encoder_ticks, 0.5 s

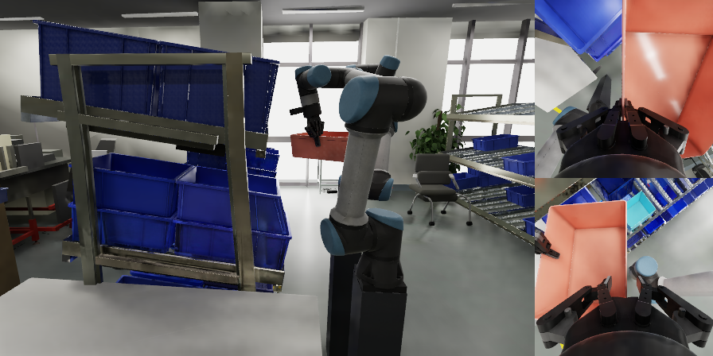R joints -107 -131 94 -50 -112 109, -3 -168 650, 35 -16 -92, -56 -83 -7, 50. L joints -251 -103 89 -73 -103 -36, 194 -26 587, -23 -1 -97, -55 -82 14, 4. Camera 304 1259 718, 8 -97 -22, -100 -8 0
830,561,3119,1476,772,3283,50,-809,882,3064,1222,878,1639,4

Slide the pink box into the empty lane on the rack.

773,513,3190,1430,770,3223,50,-809,882,3065,1222,878,1640,0
